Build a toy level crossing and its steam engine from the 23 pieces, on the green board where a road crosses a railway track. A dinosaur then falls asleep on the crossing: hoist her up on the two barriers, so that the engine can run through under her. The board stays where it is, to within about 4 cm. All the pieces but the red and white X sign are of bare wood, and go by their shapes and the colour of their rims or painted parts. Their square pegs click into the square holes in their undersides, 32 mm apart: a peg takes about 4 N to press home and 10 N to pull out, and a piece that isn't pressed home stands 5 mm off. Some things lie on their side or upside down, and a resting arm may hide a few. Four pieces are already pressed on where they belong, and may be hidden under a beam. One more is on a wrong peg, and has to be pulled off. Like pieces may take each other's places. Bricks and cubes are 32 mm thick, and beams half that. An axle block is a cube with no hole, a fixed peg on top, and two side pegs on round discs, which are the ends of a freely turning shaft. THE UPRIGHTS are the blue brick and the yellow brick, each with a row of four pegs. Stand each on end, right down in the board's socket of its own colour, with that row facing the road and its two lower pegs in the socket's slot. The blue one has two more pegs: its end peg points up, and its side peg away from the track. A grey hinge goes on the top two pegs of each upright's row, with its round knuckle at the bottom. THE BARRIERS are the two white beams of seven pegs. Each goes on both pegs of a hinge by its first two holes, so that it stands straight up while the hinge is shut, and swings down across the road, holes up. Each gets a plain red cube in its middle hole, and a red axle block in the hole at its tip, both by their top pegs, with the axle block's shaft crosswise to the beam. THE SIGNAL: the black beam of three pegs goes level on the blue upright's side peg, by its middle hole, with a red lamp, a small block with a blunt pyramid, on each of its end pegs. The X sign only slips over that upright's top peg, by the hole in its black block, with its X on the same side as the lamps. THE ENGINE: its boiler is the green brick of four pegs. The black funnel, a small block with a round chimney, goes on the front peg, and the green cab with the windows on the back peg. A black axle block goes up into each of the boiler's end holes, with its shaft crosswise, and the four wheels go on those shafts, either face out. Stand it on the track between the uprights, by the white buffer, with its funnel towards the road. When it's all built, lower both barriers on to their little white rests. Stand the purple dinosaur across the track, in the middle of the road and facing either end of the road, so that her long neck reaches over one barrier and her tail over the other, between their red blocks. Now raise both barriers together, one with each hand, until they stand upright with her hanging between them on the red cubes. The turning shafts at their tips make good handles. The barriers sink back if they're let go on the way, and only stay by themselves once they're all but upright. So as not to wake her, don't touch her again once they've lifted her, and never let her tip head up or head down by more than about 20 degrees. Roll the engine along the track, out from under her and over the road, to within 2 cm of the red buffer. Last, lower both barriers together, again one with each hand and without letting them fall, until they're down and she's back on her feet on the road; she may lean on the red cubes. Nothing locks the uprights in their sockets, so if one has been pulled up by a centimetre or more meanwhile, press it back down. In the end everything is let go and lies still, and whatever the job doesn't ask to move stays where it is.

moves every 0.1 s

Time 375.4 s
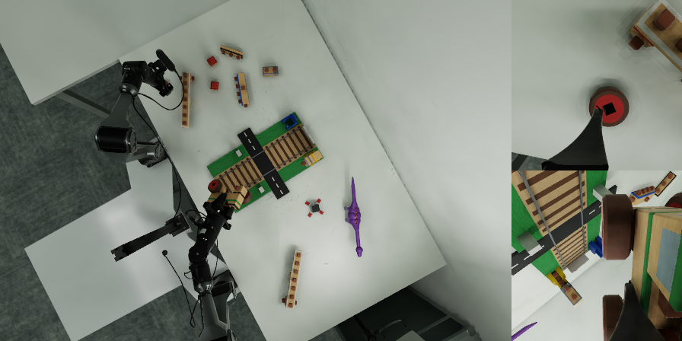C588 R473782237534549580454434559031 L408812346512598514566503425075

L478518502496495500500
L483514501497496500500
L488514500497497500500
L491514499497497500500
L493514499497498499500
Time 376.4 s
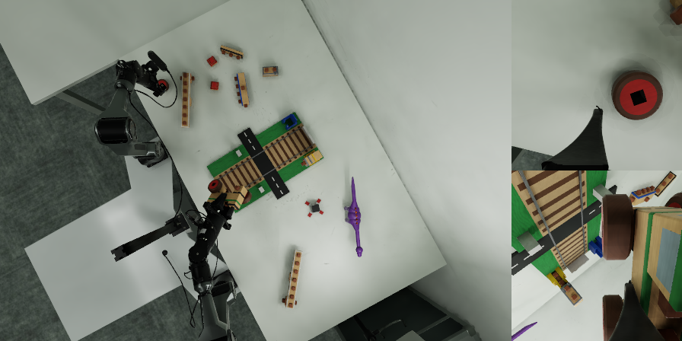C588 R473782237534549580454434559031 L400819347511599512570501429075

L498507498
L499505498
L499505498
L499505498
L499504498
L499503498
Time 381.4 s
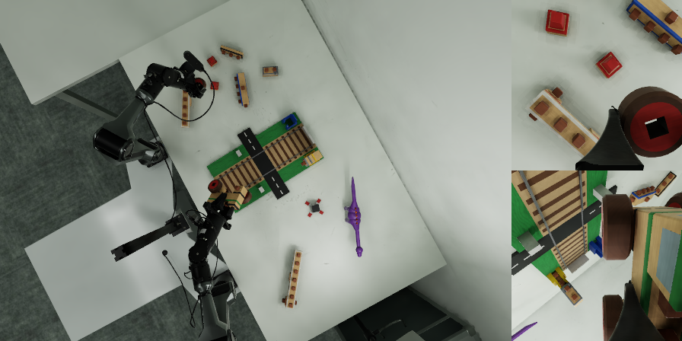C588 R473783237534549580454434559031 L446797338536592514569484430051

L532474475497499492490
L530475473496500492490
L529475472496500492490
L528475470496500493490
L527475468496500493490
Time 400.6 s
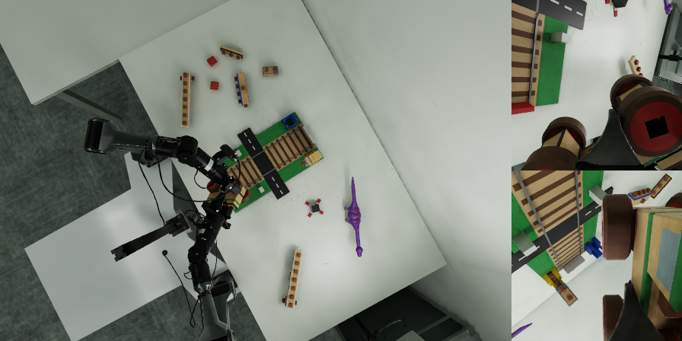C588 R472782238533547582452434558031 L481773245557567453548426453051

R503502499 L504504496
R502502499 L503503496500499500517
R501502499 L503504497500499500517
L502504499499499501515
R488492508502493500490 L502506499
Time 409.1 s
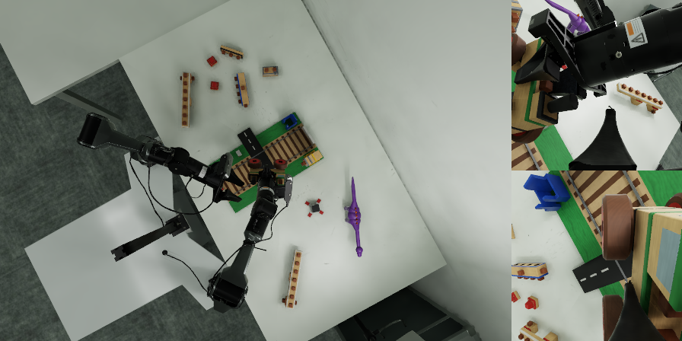C588 R510800259505586550497550414031 L487769242582541460488445417056

R496515521502508514490 L508518505522500487500
R497509513501504508490 L506518505522499488500
R498503505500502504490 L505517505521499489500
R498498501 L504516506522498490500
R497497499 L503516509522496491500
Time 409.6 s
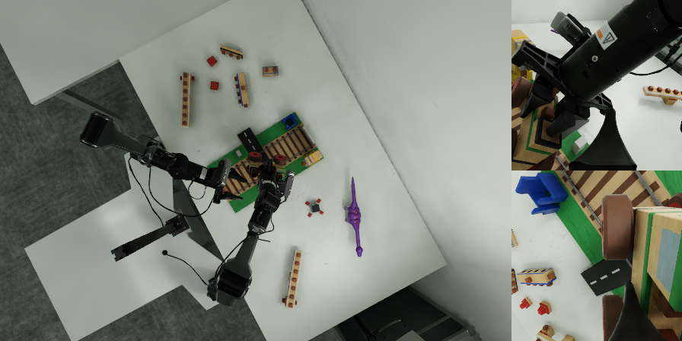C588 R509803264500586551487550415031 L488774243588536470479473406056

R497498498 L502518511522496492500
R497499498 L502518512521497493500
R497499498 L501518511521498493500
R498498499 L500517511521498494500
R498498499 L500516511521498495500
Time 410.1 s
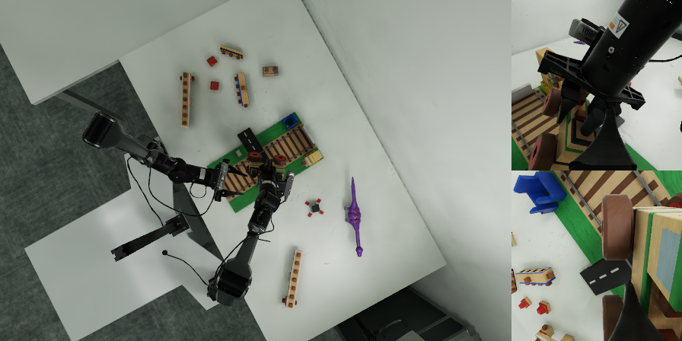C588 R509804263500586550487550414031 L488779248592534483481502402056

R498498500 L499516511521498495500
R499498500 L499516512521498496500
L498517514520497497500
L498517515520497498500
L498518516521497499500
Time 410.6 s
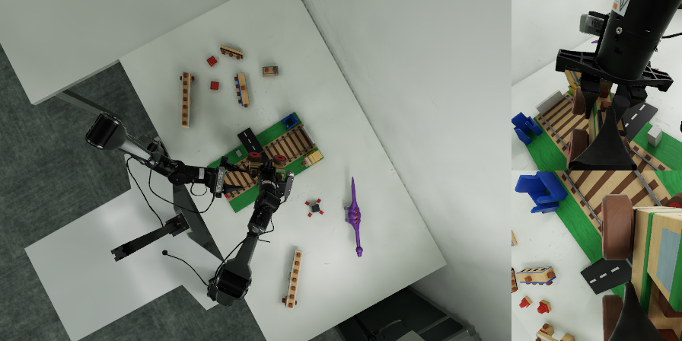C588 R509803263500586550487550414031 L488784253594533494484529406056

L499519517519496500500
L500518516517496501500
L500516514514496501500
L500511509509497501500
L500510507506498501500
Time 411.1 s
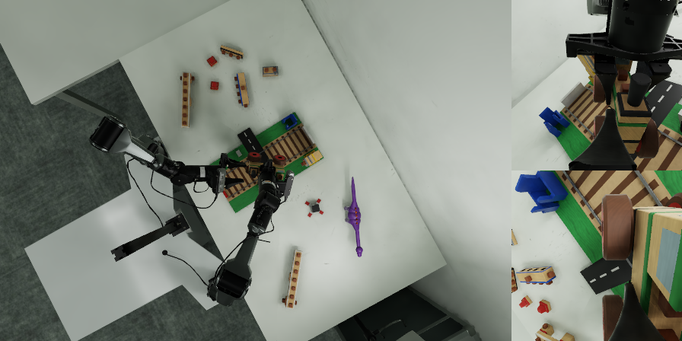C588 R509803263500586551487550414031 L488789258594534504487546412056

L500511506504498502500
L500512507504498502500
L501512507504498502500
L501512508504497502500
L501512508504497502500
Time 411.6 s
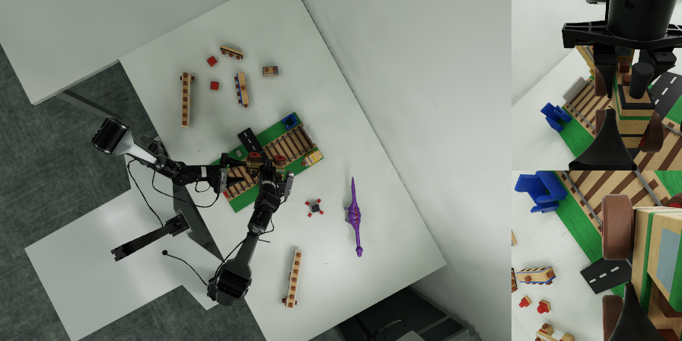C588 R509803263500586550487550414031 L488792259593536506487549414056

L500509507504498502500
L500506506503499501500
L500505504
L499505503
L499505501
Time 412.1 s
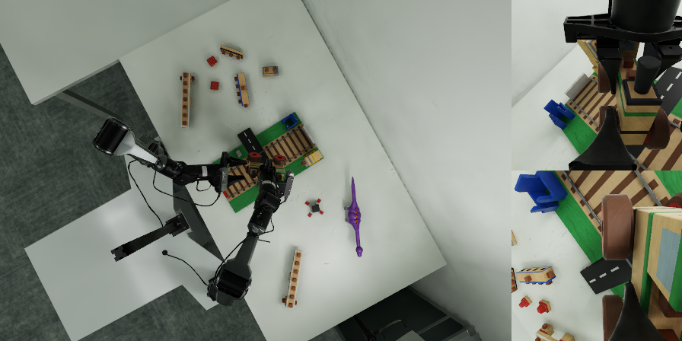C588 R509803263500586550487550414031 L488793261593537508487551415056

L499505501
L500503501
hold
hold
hold
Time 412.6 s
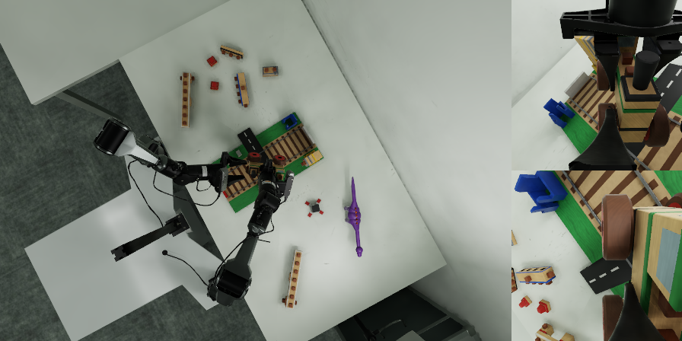C588 R509803263500586550487550414031 L488794261593537508487551415056

hold
L507503501
L514505501
L521506502499500499500
L524503501
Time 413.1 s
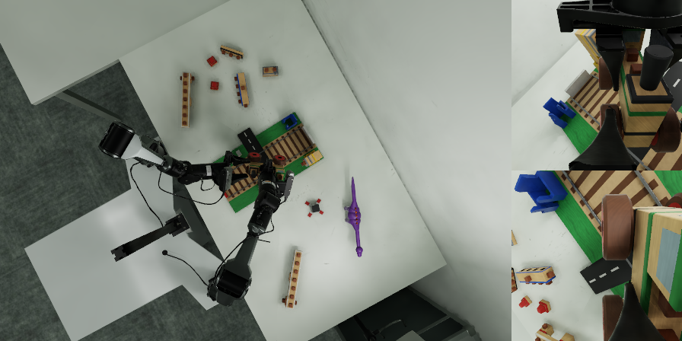C588 R509803263500586550487550414031 L492797262592537510488552415056

L518501499
L515500498498500498500
L514501498
L513501498
L512499499
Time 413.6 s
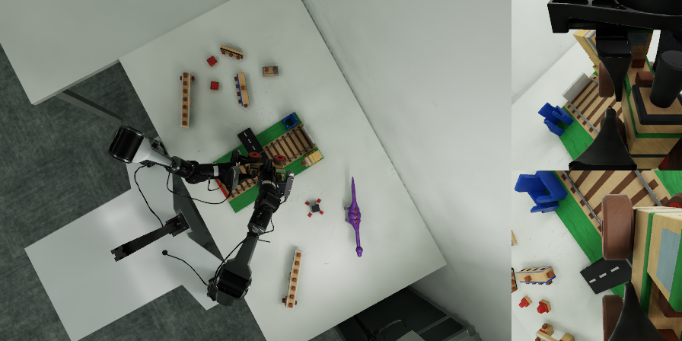C588 R509803263500586550487550414031 L498799263593537509488551415056

L511498499
L511498500
L509497499
L509497499
L510498499
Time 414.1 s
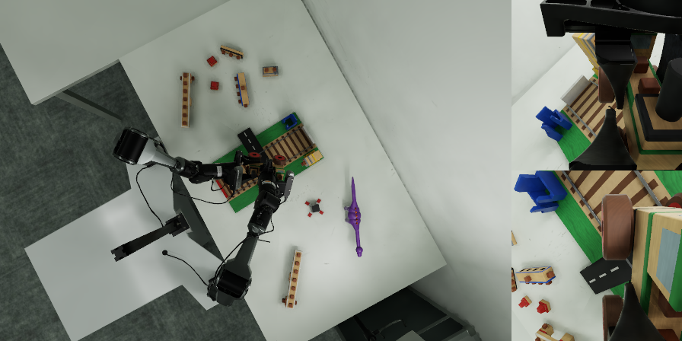C588 R509803263500586550487550414031 L500800263593536509488551415056

L508498500
L505498500
L503498500
L503498501
L502498501
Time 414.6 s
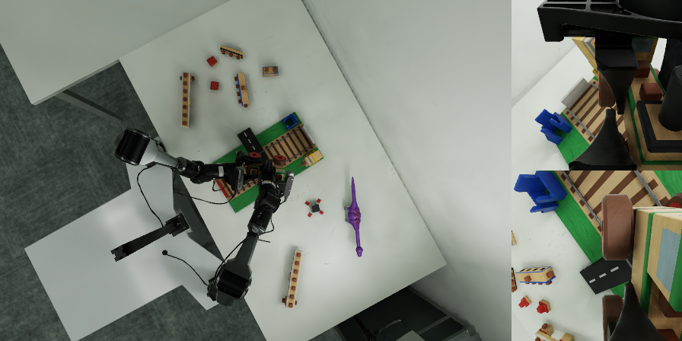C588 R509803263500586550487550414031 L502800262593536509488551415056

L502498501499500500460
L502498500499500500460
L501499499499500500460
L501499500499500500470
L501499500499500500470
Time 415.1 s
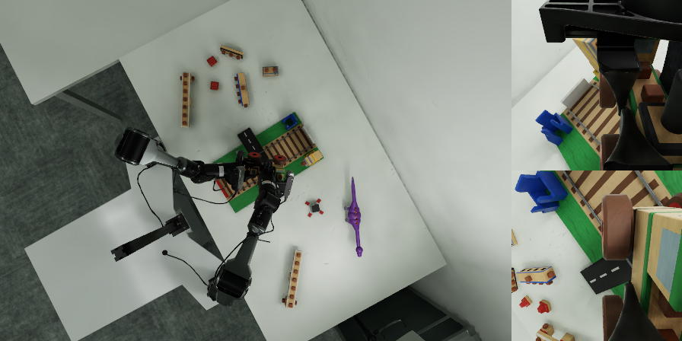C588 R509803263500586551487550414031 L502800263593536509488551415031

L500499500499500500470
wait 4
R500500500500500500517
R500500500500500500517
R500500500500500500515
R500503500 L501497500
R500504499 L501496500
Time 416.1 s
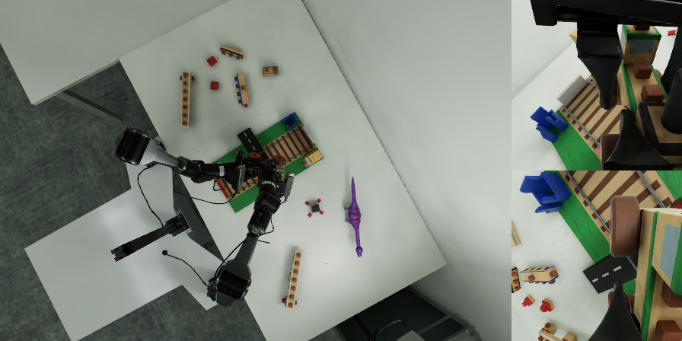C588 R509802263500586551487551415047 L502801263592538508488549414031

R500504499 L501496500
R500504500 L501496500
R499493493 L501496501
R500483487 L501497501
R500471480 L501498501
R502464475
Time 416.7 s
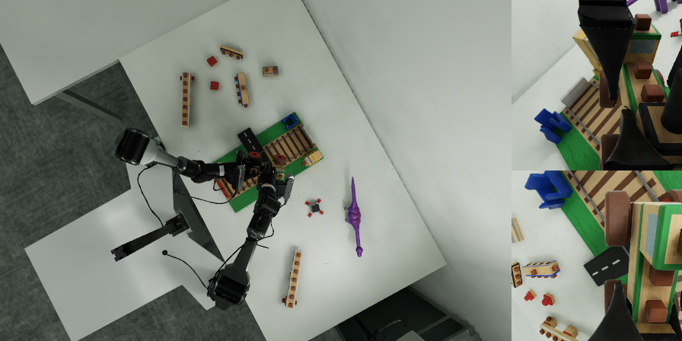C588 R508796260499586551488551415047 L502800263593536509489550414031

R508466468497504498500
R514469463496506496500
R520477459495509494500
R524484457494510493500
R525489457493511493500
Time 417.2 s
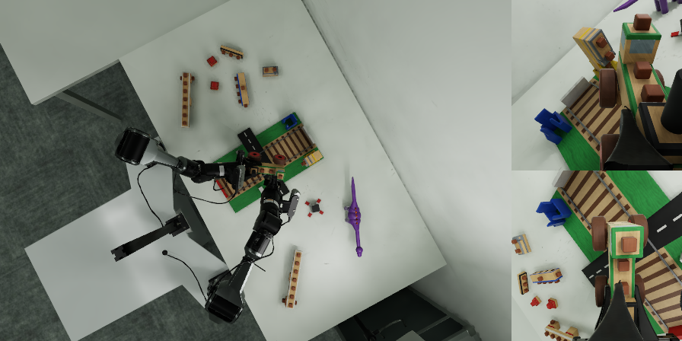C588 R514784247509587549484549415047 L502800263593536509489550414031

R525493456493511494500
R525494455493512494500
R525495455494512493500
R517498468495508495500
R517499467496508495500
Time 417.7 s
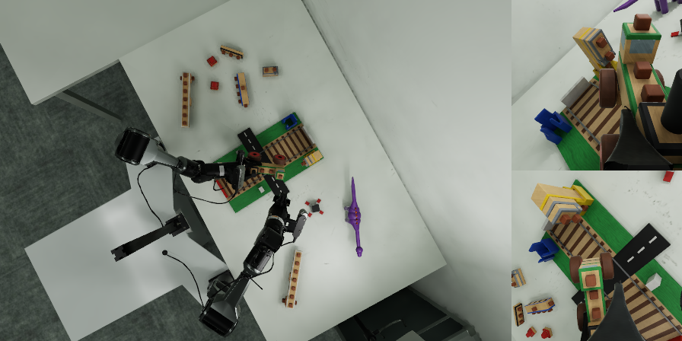C588 R522780233522588542477546414047 L502800263593536509489550414031

R519500463496509495500
R523499457495511494500
R523500455495511493500
R522502454495510493500
R521504454495509493500
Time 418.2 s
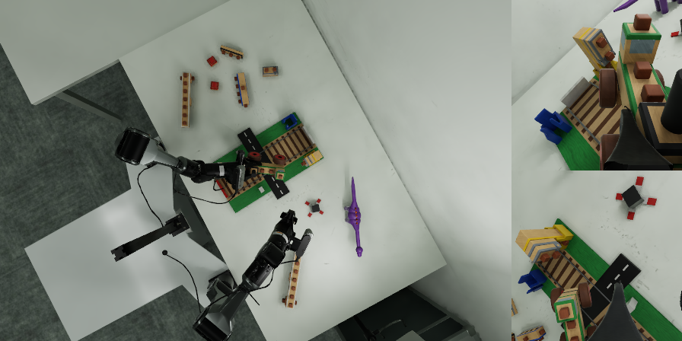C588 R530780216533588534470543415047 L502800263593536509489550414031

R516503469497506495500
R514505471498505496500
R513507471499503496500
R513509469498503496500
R512507474499503497500
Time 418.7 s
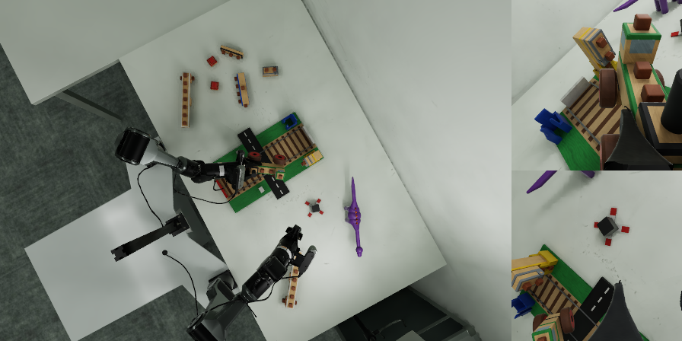C588 R535782204538588529466542416047 L502800263593536509489550414031

R508505482500502498500
R507504485
R506504488
R505505489500501498500
R505504490
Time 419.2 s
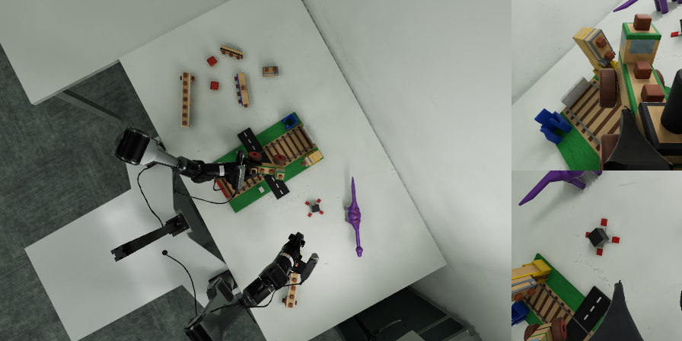C588 R537784198540587528466542416047 L502800263593536509489550414031

R504504491
R505503490
R505503491
R504503493
R503502496
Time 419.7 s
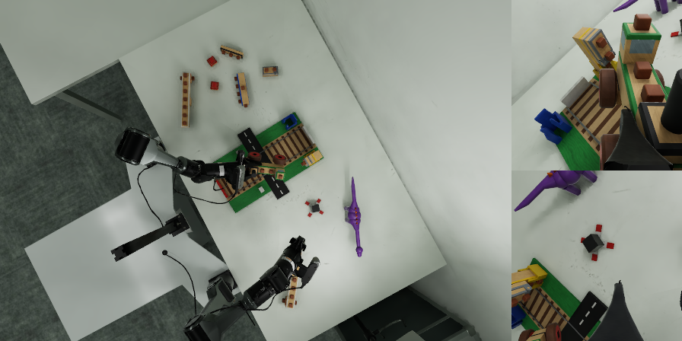C588 R538785195540587528466542416047 L502800263593536509489550414031

R502501498
R501501498
R501501498
R501501498
R501500499
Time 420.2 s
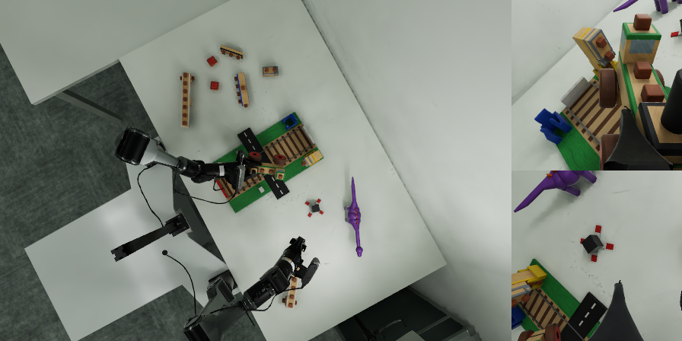C588 R538785195541587528466543416047 L502800263593536509489550414031

hold
hold
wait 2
L501489502500499500490
L501479505500498500490
L507471517495493499490
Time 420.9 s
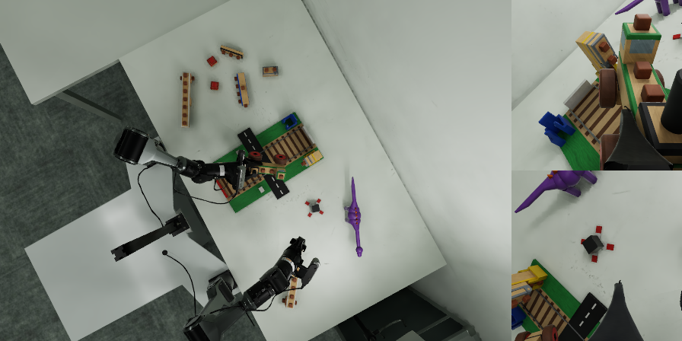C588 R538785195541587528466543416047 L503797264593536510490551415031

L511467527489489498490
L516473534485486496490
L518479535485485495490
L520487531484484495490
L522493528484484495490
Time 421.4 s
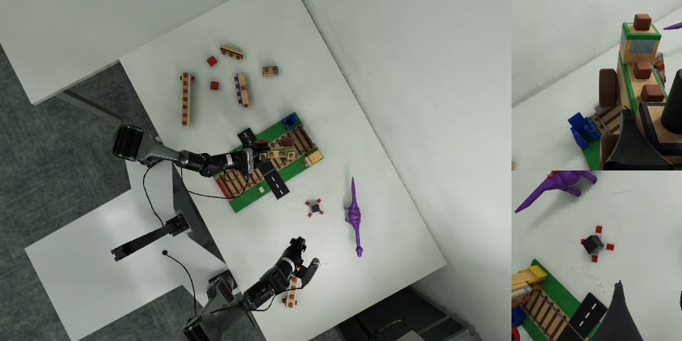C588 R538785195541587528466543416047 L511787277592532523511536407031

L523501524483484495490
L523504523484484495490
L524507519484483494490
L524510515484483494490
L524518510485483494490
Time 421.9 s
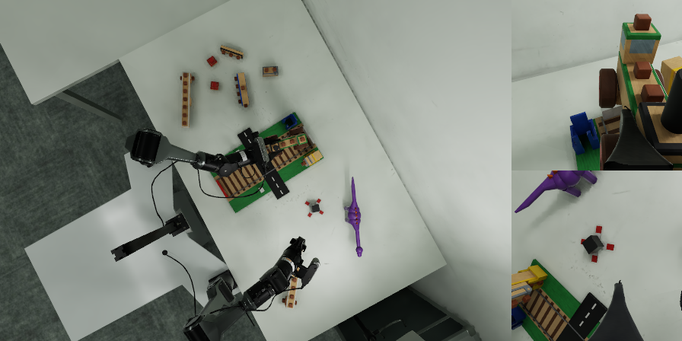C588 R538785195541587528466543416047 L521790284587531538534516407031

L524525507485482494490
L519530502488485496490
L513530497490488497490
L508526494493492498490
L506520494495494498490
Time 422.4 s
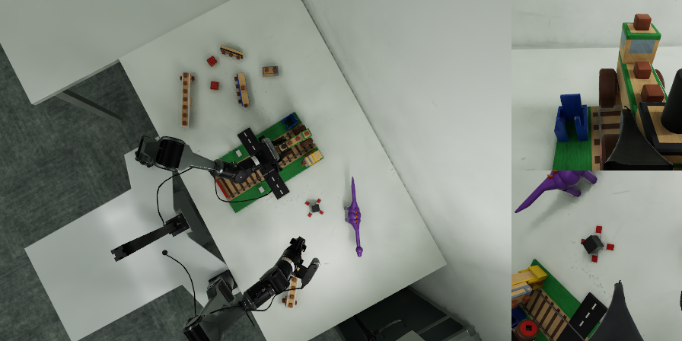C588 R538785195541587528466543416047 L528802285580533549551504414031

L504512496496496498490
L502509497497497499490
L500508498498498499490
L500508498
L500509497
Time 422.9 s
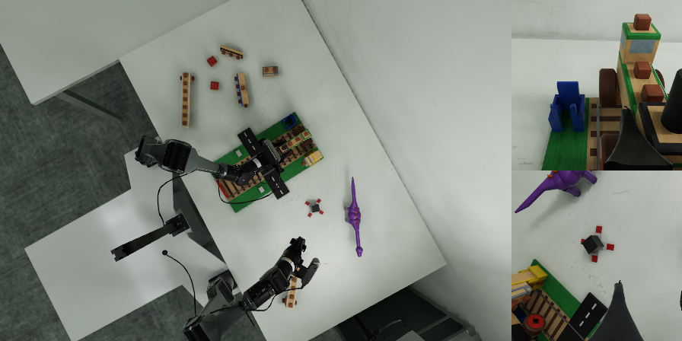C588 R538785195541587528466543416047 L529807285579534552555501416031

L500508497
L500507497
L500507497
L499504497
L499502497
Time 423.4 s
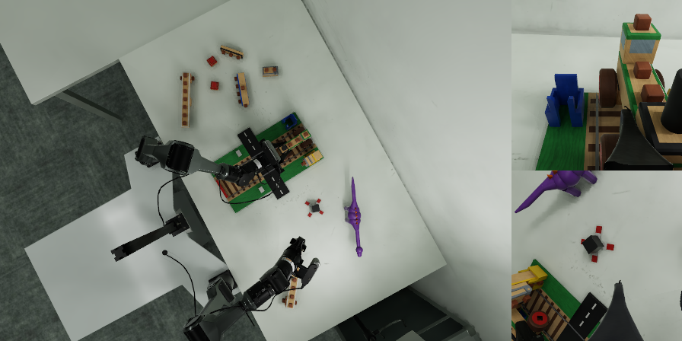C588 R538785195541587528466543416047 L529810285579534552555500416031

L499501497
L499500498
L499500498
L499500498
L499500498
L499500499
L499500499
hold
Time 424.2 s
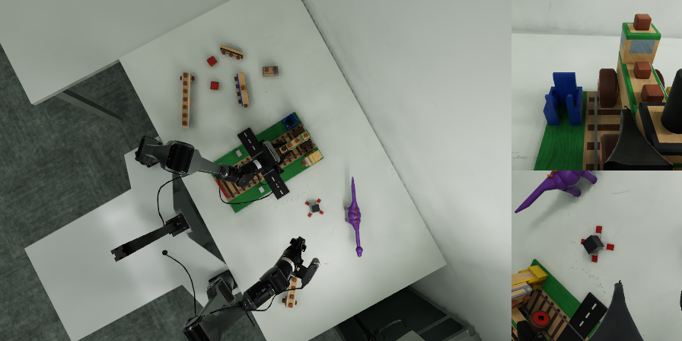C588 R538785195541587528466543416047 L529810284579534551554501416031

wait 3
L500503502
L501507503499499500490
L501511504
L500514503
L500514503
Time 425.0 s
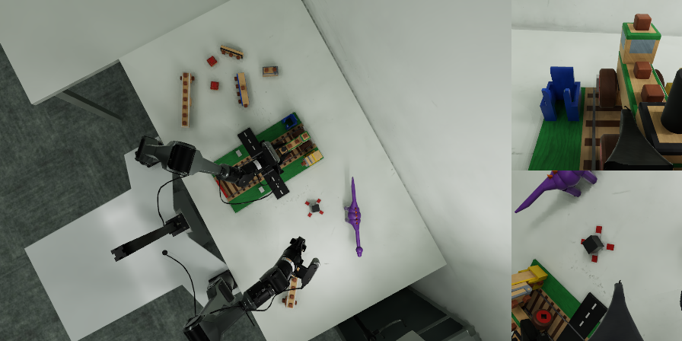C588 R538785195541587528466543416047 L529813284579534551554499416031

L500513503
L500509503
L500506503
L500504503501499500517
L500504503501499500517
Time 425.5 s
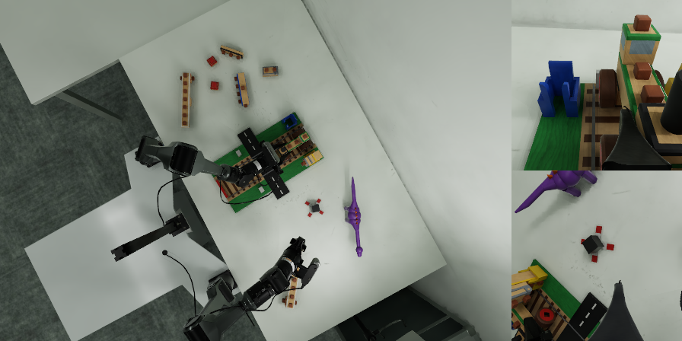C588 R538785195541587528466543416047 L529814284579533551554499416039

L500504503501499500515
L500507501
L500508500
L500507500
L500505499
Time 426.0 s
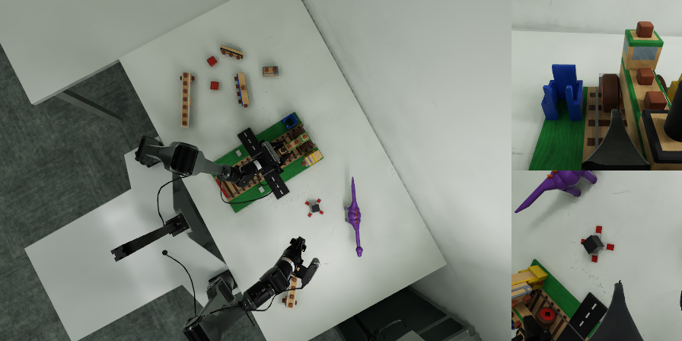C588 R538785195541587528466543416047 L529814285579532552555500416047

L490500492
L480495485498501501500
L471491480
L467485478499500501500
L476482483501500499500
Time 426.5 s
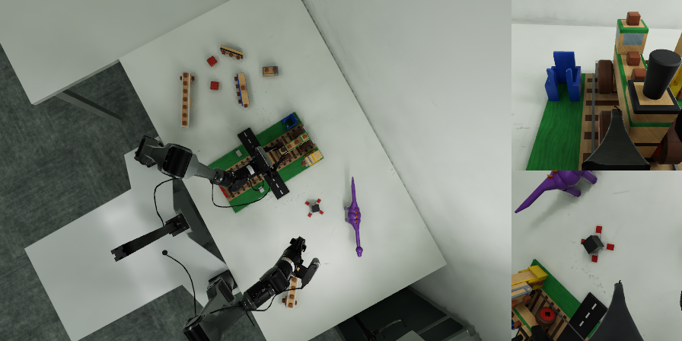C588 R538785195541587528466543416047 L521813278579534551554500416047

L484481488501501498500
L492474489502503496500
L495467487503505494500
L496458488503507493500
L497452489504508493500
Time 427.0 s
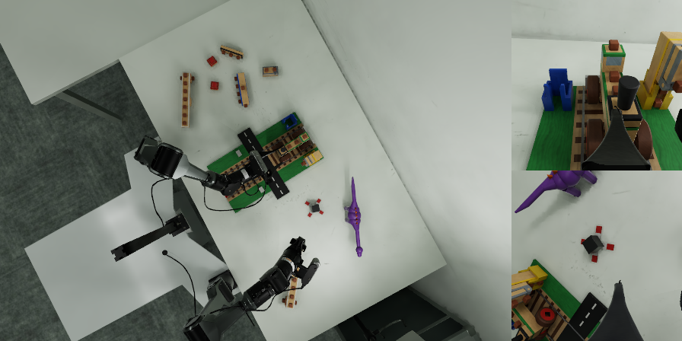C588 R538785195541587528466543416047 L519802274584529547550497413047

L498445502504509495500
L499442512504510497500
L502449529505510501500
L505456544505509503500
L505470546506508505500
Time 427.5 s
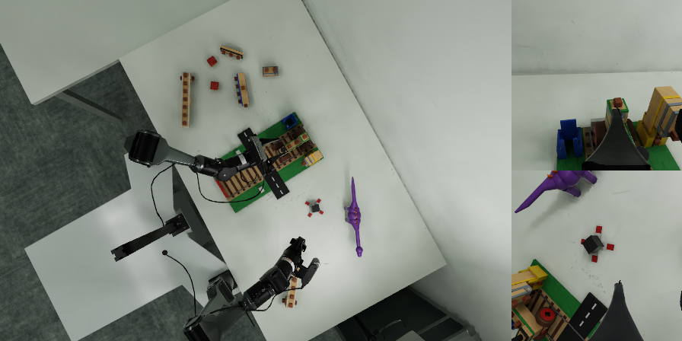C588 R538785195541587528466543416047 L521782284589525539540499409047

L504478542506508506500
L503482537506507506500
L502487522504506504500
L501489523505505504500
L500489529505505505500
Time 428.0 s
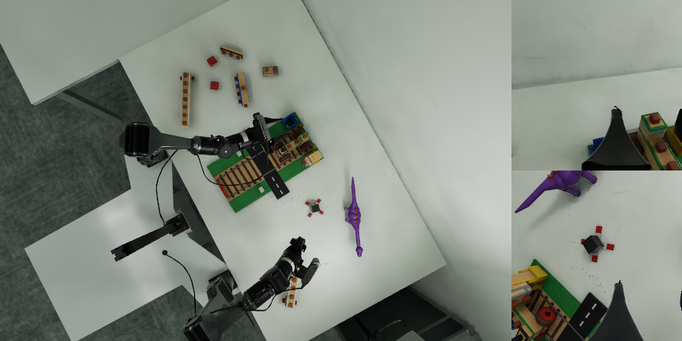C588 R538785195541587528466543416047 L522778299589530535535507406047

L499488536506505507500
L499489526505504505500
L497491525506505505500
L495494529505505506500
L494495536506505508500
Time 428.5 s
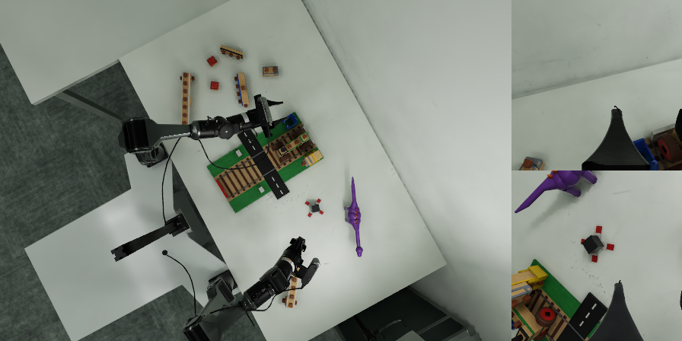C588 R538785195541587528466543416047 L521776314587535533530516406047

L495494525505504505500
L494496524505504506500
L493499528505505507500
L491500536506506509500
L493501526505504507500
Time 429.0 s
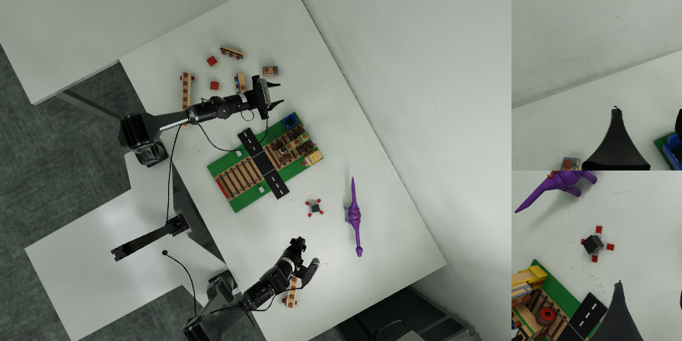C588 R538785195541587528466543416047 L518774328585540533524525406047

L492503524505505507500
L490504527504505507500
L488504534505506508500
L491503524503505505500
L490504523502505506500
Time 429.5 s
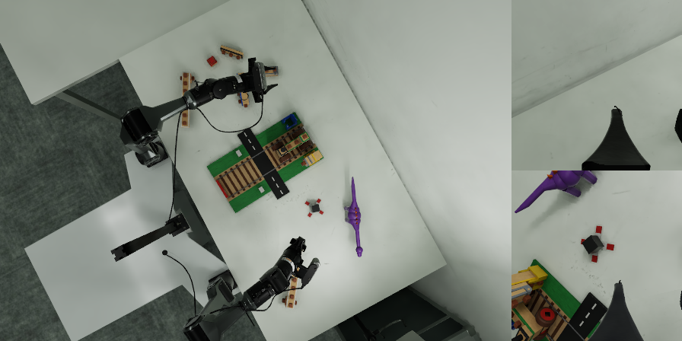C588 R538785195541587528466543416047 L514776341583546532517534407047

L487506526502505506500
L484507531503505508500
L487506522503504506500
L486507521502504506500
L483509523501505507500
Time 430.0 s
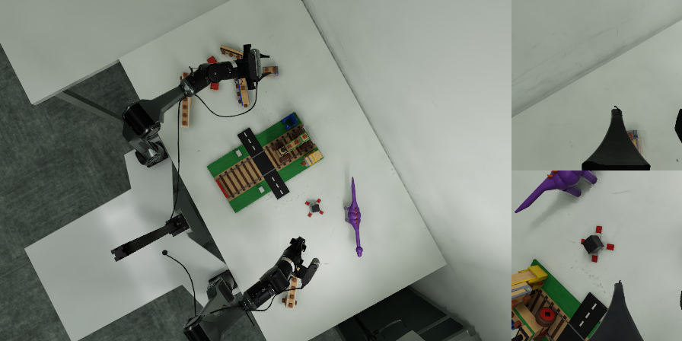C588 R538785195541587528466543416047 L508778353580551531511537408047

L479510528502506509500
L484508520501505507500
L483509519501504507500
L480511520501504507500
L476513524501505508500
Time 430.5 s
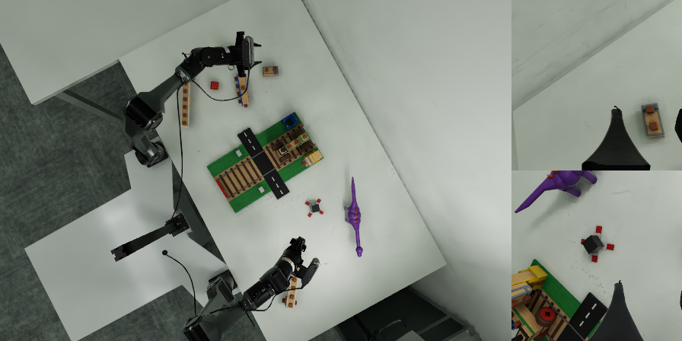C588 R538785195541587528466543416047 L499782364576558529504540408047

L481510518500504506500
L480510516499504507500
L478512517499504507500
L473514521499505508500
L480511515499504506500
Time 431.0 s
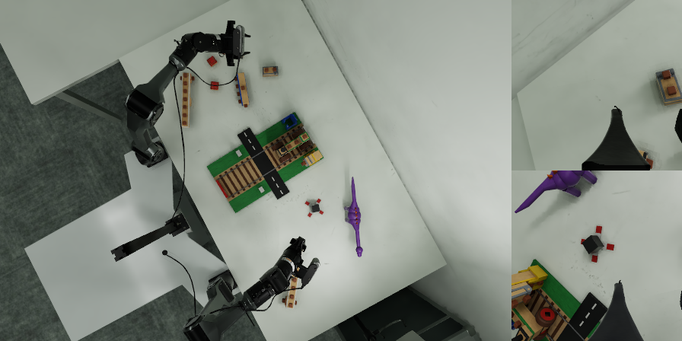C588 R538785195541587528466543416047 L489786374571565526498540408047

L479512514498504506500
L476514514498504506500
L471517517497505507500
L477513512498504506500
L477514510497504506500
